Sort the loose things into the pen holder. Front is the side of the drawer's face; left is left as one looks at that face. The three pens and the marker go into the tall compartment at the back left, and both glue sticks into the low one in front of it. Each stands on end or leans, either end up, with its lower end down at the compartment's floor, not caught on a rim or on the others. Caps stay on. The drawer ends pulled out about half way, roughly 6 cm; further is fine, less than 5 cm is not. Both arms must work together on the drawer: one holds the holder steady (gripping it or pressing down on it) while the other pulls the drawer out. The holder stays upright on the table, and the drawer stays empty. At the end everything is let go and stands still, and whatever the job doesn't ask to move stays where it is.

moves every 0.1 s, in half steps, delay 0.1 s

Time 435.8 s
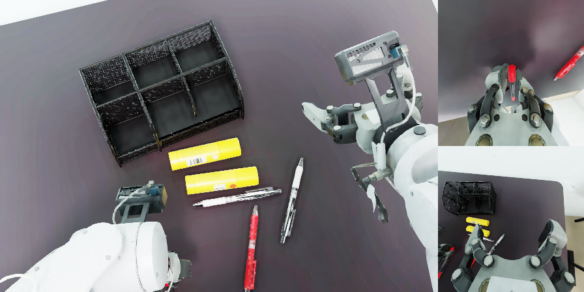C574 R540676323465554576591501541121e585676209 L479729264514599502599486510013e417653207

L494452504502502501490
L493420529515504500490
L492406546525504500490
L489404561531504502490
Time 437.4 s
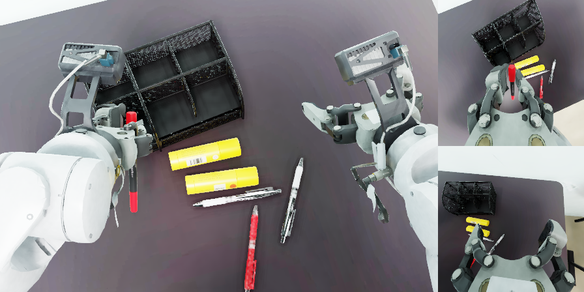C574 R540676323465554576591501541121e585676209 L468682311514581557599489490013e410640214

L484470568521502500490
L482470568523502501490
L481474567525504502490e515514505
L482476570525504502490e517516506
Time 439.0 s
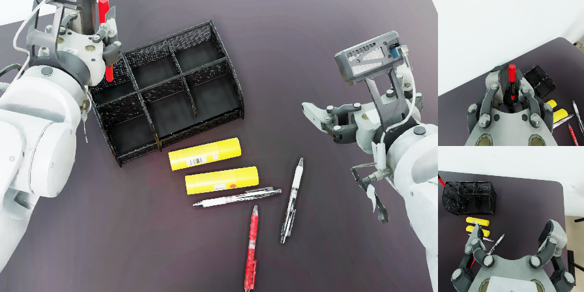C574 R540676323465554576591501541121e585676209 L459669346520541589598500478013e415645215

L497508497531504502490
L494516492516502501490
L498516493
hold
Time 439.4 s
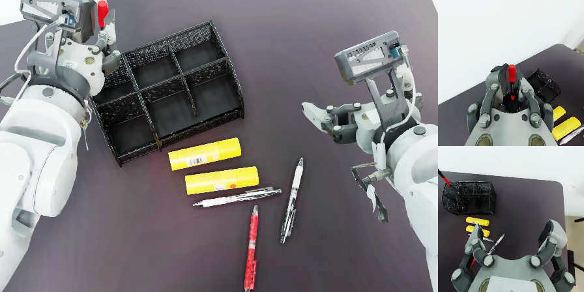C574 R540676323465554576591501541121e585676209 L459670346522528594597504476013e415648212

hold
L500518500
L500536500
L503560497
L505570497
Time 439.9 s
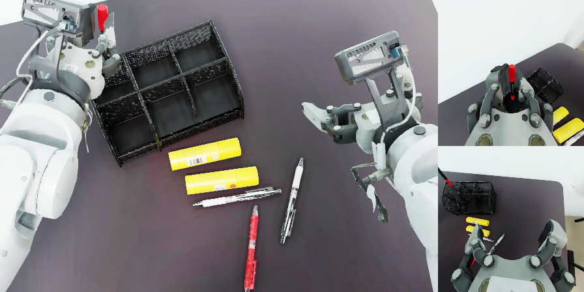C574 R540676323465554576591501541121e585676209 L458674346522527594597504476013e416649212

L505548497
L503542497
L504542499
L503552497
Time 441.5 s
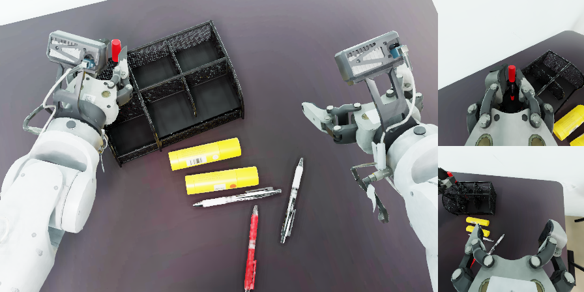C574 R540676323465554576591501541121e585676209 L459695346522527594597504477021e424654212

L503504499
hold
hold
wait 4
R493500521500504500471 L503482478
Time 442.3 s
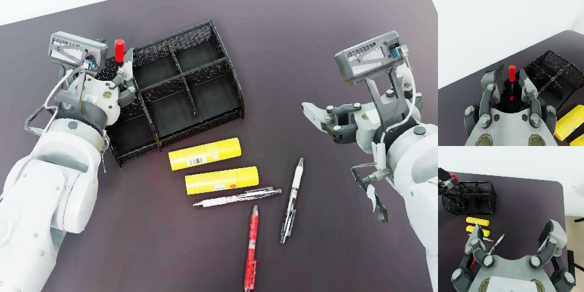C574 R540676323465554576591501541121e585676210 L459696345522527594597504477029e423654212

R488500543500508500471 L506466454498500499500
R481498559500510500460 L517470440487500500500
R479498567500510500460 L528480438476498503500
R477496558499508502467 L532480447479500502500
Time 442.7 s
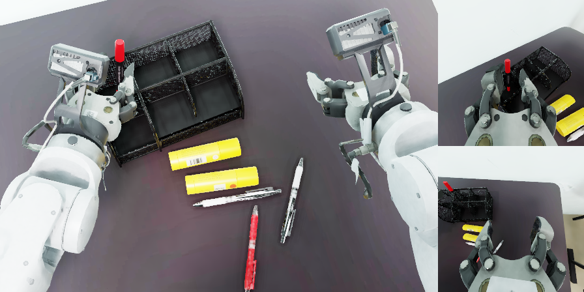C574 R538676332470555578594500535076e581676216 L461692336520535592597503478029e418653206

R486496529501504503484 L539488450479500502500
R495496509502500501495 L541500446472496503500
L543496457479500502500
L542494461480500502500e510504507
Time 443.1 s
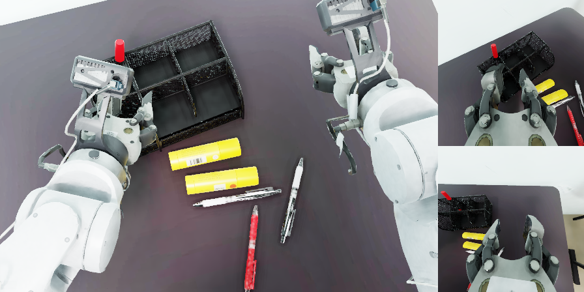C574 R536675337472554579594501533051e578676222 L469692325517551584598501480029e416652205

L546506454474498502500e517506512
L554502456477498501500
L551506458478498503500
L554508456478500503500
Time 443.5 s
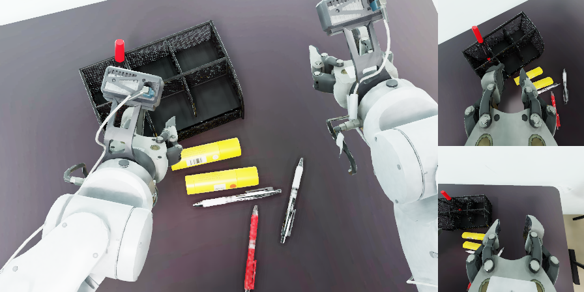C574 R536676337472554579594501533051e578676222 L477694315513566574598500482029e418653207

L556510457476500503500
L553514458476498503505
L555516459476498503505
L553520460476498503500e543508524
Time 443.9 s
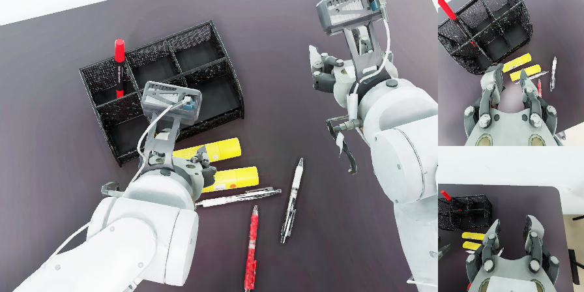C574 R536675338472554579594501533051e578676222 L488698305510579560599499484032e424653214

L552520462476498503500e549510524
L553526460474496502500
L547524465476498503500
L546526467473498504500
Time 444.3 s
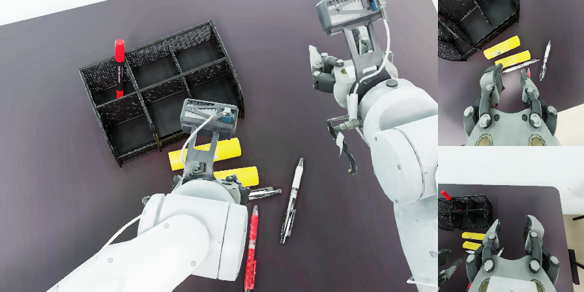C574 R536675338472554579594501533051e578676222 L498704296507589544599498487033e433653219

L546532467472496503500
L538524474478498503500
L530524480478498503500
L524524483476498503500
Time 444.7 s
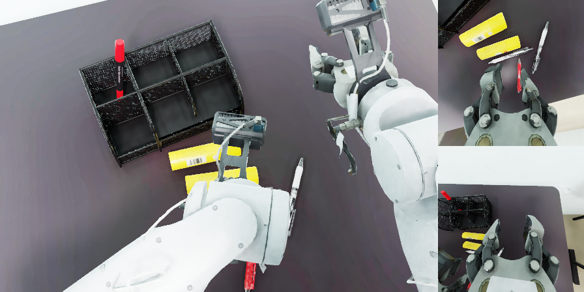C574 R536675338472554579594501533051e578676222 L507710290504596527599499490033e442652224

L522522484479498502500
L516516490485498501500
L510514495487498502500e515478524
L508514496487498502500e510474526
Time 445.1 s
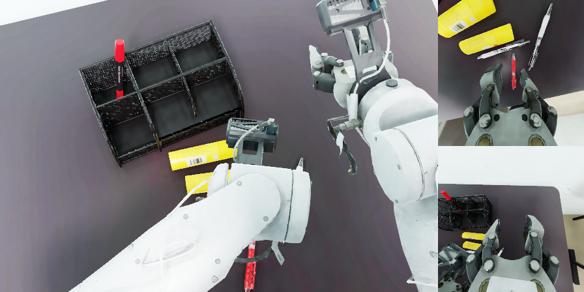C574 R536675338472554579594501533051e578676222 L511716286503599511600498492033e449650228

L499510502491500503500
L503510499491500503500
L503510497491498501500
L505510497489498501500
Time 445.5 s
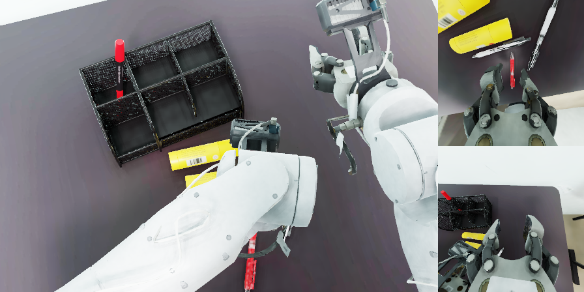C574 R536675338472554579594501533051e578676222 L511718285501600505600500492033e452647231

L505510497489498501500e512476521
L504502501e503478518
L494498506
hold
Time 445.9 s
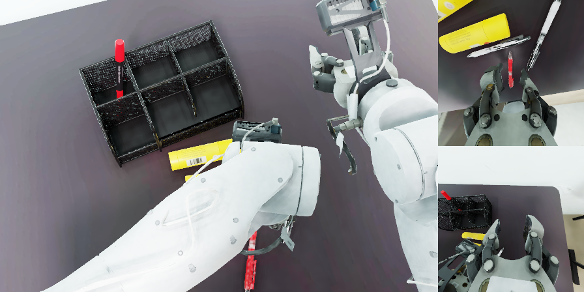C574 R536675338472554579594501533051e578676222 L512720285500600500600500494033e454645233

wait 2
L498514499
L496528499
L498532493
L500520494
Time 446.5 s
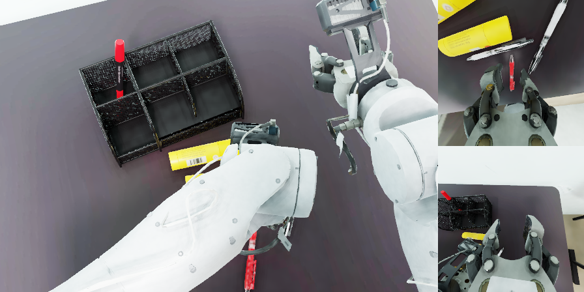C574 R536675338472554579594501533051e578676222 L512723285500600500600500494033e454646233

L501516496e498494506
L501516498e500492506
L495514503
L500514500
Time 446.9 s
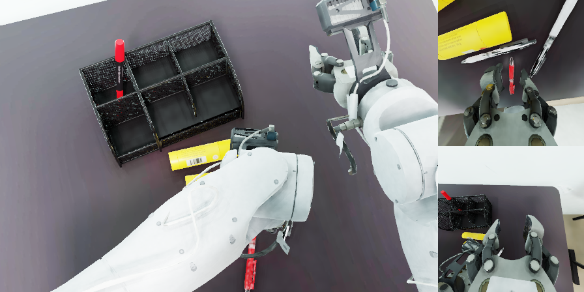C574 R536675338472554579594501533051e578676222 L511727284500600500600500494033e455646233

L503516497
L501510496
L501506496500500500467
L503508497500500500467e498492506
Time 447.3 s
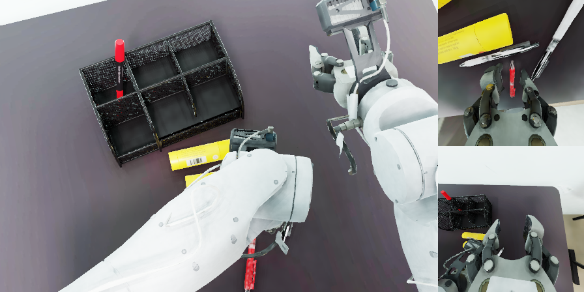C574 R536675338472554579594501533051e578676222 L511729285500600500600500494021e456646233

L501506496498500499480e498492506
L500500500
L500500500500500500504
L504490495
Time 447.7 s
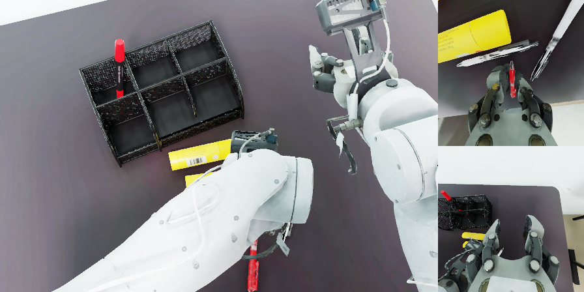C574 R536675338472554579594501533051e578676222 L512729284500600500600500494009e456645233

L503490497
L500496500500500500489
L498502499500500500489
L498502499500500500494
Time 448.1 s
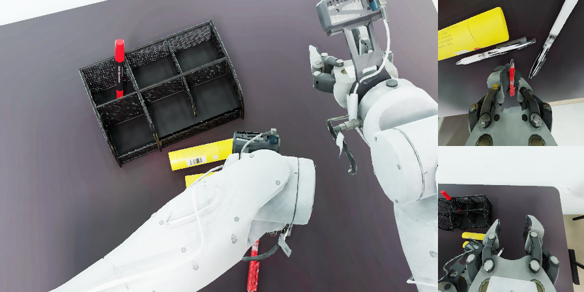C574 R536675338472554579594501533051e578676222 L513728283501600499600499493006e455645234

L498502499500500500494
L498502499500500500494
hold
L497474503
L494446506503500499494
L486414529518502497494
L478396541527504496494
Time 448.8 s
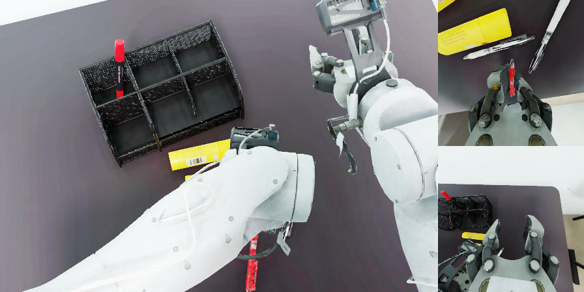C574 R536675338472554579594501533051e578676222 L511719285501600504600499493006e449642235

L468396555533506496494
L461402561535504495494
L451410566533504494494
L448416571533504496494e438466497
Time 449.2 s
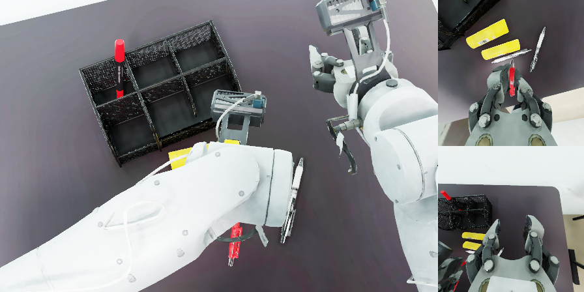C574 R536675338472554579594501533051e578676222 L504702295505597524599498489006e437637235

L442424576533502496494e444472492
L440430577533504496494
L445446566528502497494
L453458554524502497494
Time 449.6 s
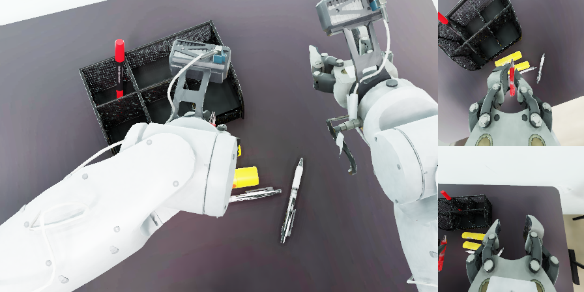C574 R536675338472554579594501533051e578676222 L493687311508589546599498486006e426633233

L459464550520502498494
L471476533511500497494
L468478534513500498495e489518482
L461474544520502498495e486522477
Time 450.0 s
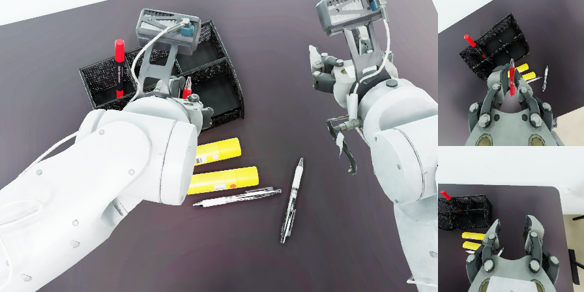C574 R536675338472554579594501533051e578676222 L485680321511581558599499483006e421633230

L454474550523500495495
L468482534514500496495
L464486533513500498495
L456480545522502497495
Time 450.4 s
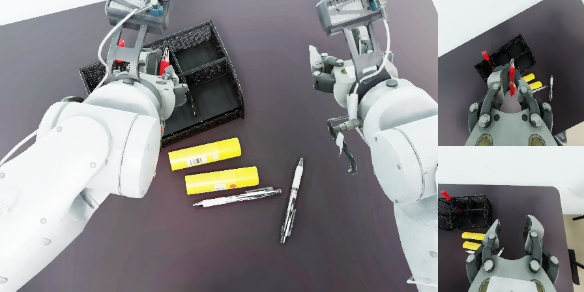C574 R536675338472554579594501533051e578676222 L478676328513573567598499482006e418635226

L444480549524500497495
L464490528513500498495
L466490527515500499495
L462486532522502497495
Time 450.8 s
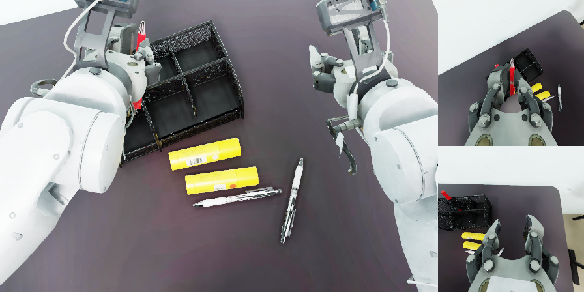C574 R536675338472554579594501533051e578676222 L471672337516561577598500479006e415637222

L456492532520500496495
L470496520511500497495
L475496513513500498495
L477494514520502498495
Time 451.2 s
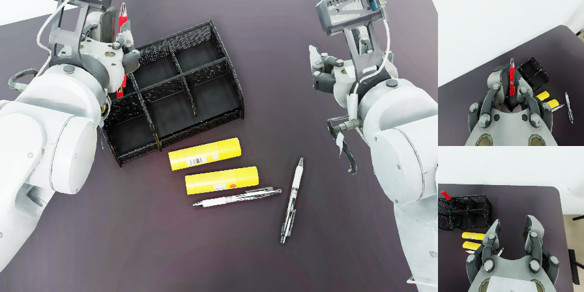C574 R536675338472554579594501533051e578676222 L465670342518552584598500478006e413638219

L474502510515500499495
L478502510513500498495
L482498509511500499495e502514488
L483502501513500498495
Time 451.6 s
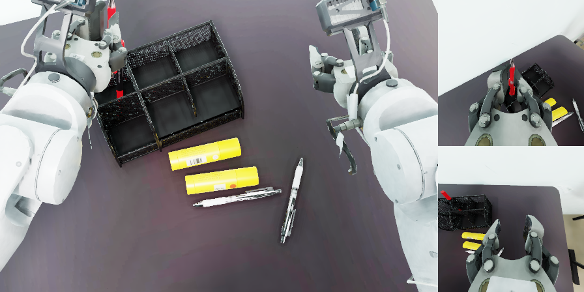C574 R536675338472554579594501533051e578676222 L461670344520542589597502477006e412641216

L489500496518502495495
L486508491518502497495
L487506494517502499495
L490506497509500499495
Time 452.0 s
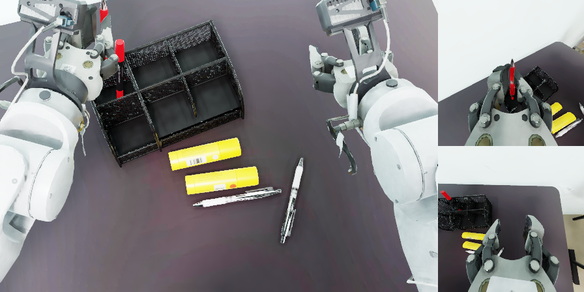C574 R536675338472554579594501533051e578676222 L459669343522529593597503476006e412644212

L494504500
L497496501
L497496501
L497496501
hold
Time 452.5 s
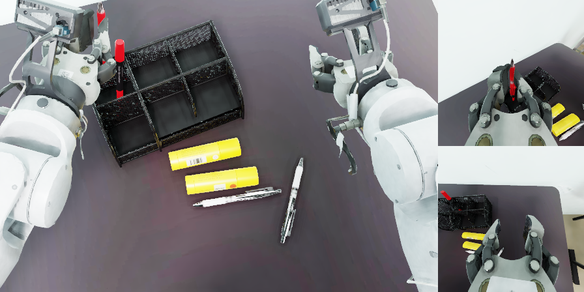C574 R536675338472554579594501533051e578676222 L458670343522527594597503476006e412645210

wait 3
L499518497
L497534495
L499560489
L502572486
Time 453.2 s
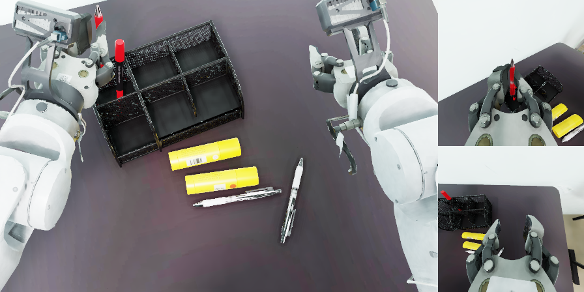C574 R536675338472554579594501533051e578676222 L457674343522526594597503477006e412646210

L503550490
L502542492
L502540492
L501550490
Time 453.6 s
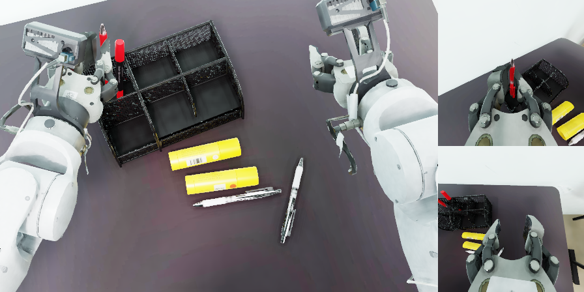C574 R536675338472554579594501533051e578676222 L456683341522526594597503477006e414649208

L504530495
L504524495499500502495
L504524495
L504528493
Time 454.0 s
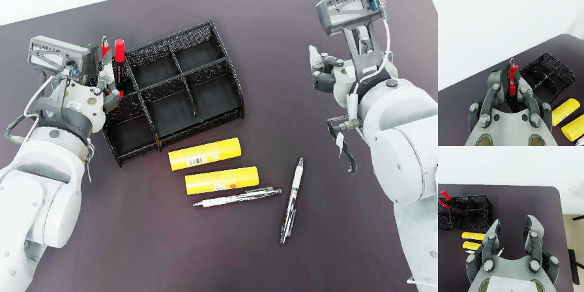C574 R536675338472554579594501533051e578676222 L456689340521527594597504477006e415650208

L504522495
L505518497
L503518497
L504518495
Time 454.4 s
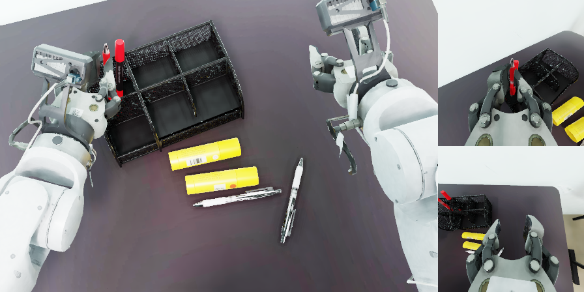C574 R536675338472554579594501533051e578676222 L456693339521527594597504477006e416651208

L504518495
L505512497497502501522
L507506498497502501522
L506502500500500500516e508508496
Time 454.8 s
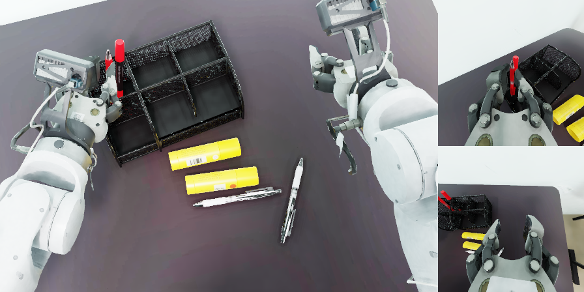C574 R536675338472554579594501533051e578676222 L456695339521528594597504477017e417652207

L504500501e508508496
L504502499
hold
hold
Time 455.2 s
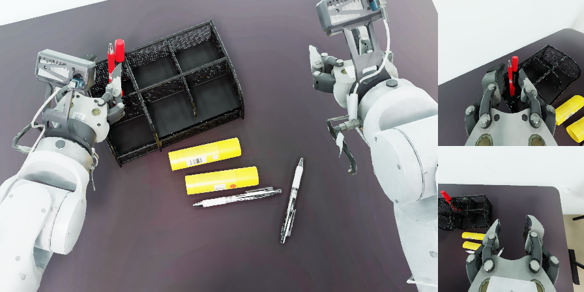C574 R536675338472554579594501533051e578676222 L456695339521527594597504477026e417653207

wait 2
R525500506500508500500 L504482480
R550500514500514500500 L509466459
R565500519500514500500 L527470454491502501500
R571502521500512500500 L541484457483502501500
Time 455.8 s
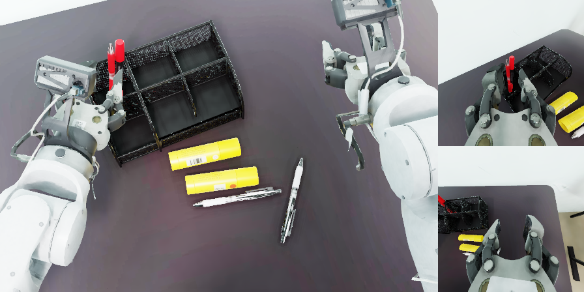C574 R542675339476554581596501527051e578676222 L458692334521529593597504477026e414652204

R574502519500512500500 L551484458481502500500
R552500515500508500500 L537490470487502500500
R550500514500510500500 L543494476487502500500
R562500518500514500500 L553504471479500502500
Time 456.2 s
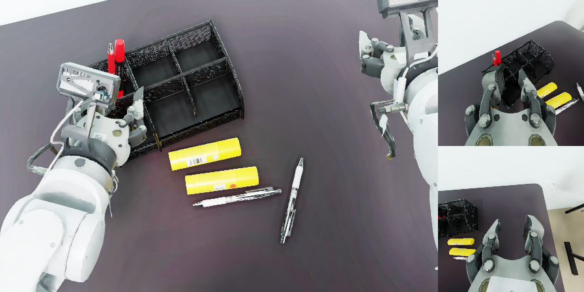C574 R554676343482555582598501520051e581676223 L466690326521541589597502476026e412651202

R573498521500516500500 L574498467479504500500
R546498515500510500500 L548494482490504499500e514508509
R517498507 L545502485490502499500e522510511
L555512480483500501500
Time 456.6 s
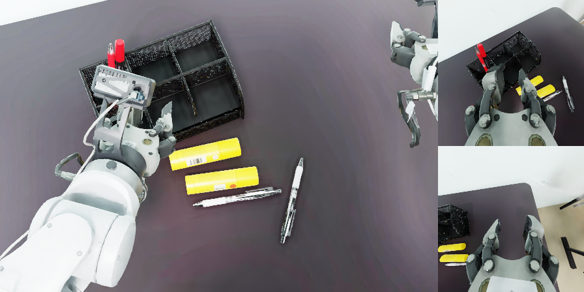C574 R565676346489555583599501513051e583675224 L476692321521553582597499476026e416652206

L576510474481504500500
L549502486489502501500
L545504489489502501508
L556514482485500501508
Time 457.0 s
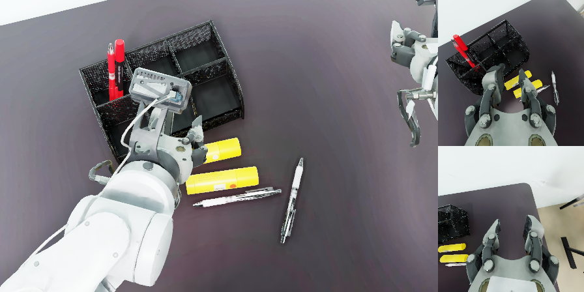C574 R565676346489555583599501513051e583675224 L487694317521562576597497475027e420653210

L572516479483502501505
L546510487489502501500
L542510493489502501500
L552522487485500501500
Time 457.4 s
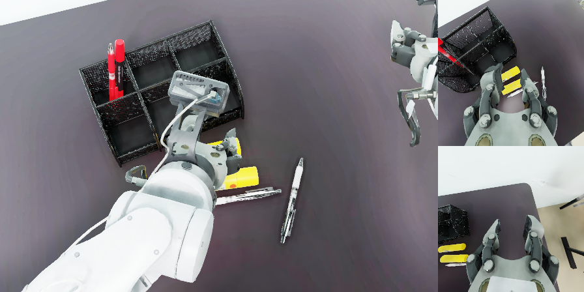C574 R565676346489555583599501512051e583675224 L498697314521570569597495475033e427653215

L571522483483502501500e557510525
L544514489489502501500e538510512
L541516490488500498500
L550528487481498500500
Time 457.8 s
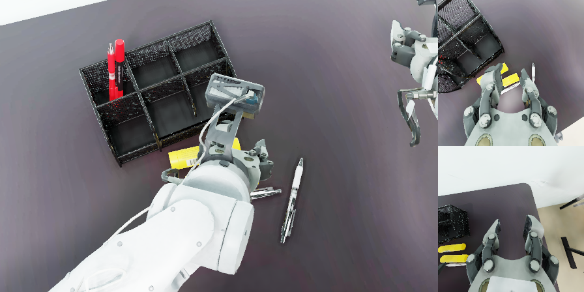C574 R565676346489555583599501512051e583675224 L508702311521576561597493475033e436654220

L568528486479500502500
L542516493487502500500
L538520493487502500500
L540530492480500502500
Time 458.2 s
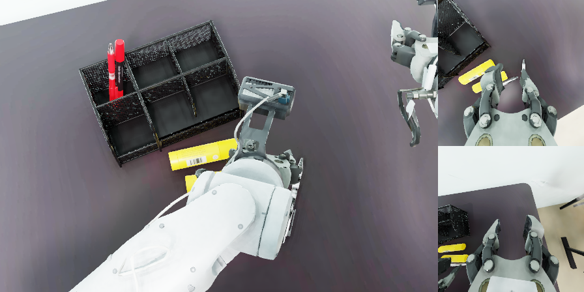C574 R565676346489555583599501512051e583675224 L518707308521584551597490476033e445653224

L545526491480502502500
L535522496485500501500e549494510
L524522497487500500500e542496507
L518520497487500500500
